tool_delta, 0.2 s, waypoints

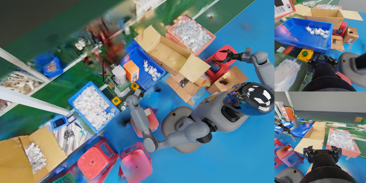R 720 1116 670, -73 57 38, 47 1 88, 103. L 53 1322 403, 31 79 52, 86 0 -52, 28. Camera 1373, 0 96 29, 100 0 0

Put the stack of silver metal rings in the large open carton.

L498502514500500500495
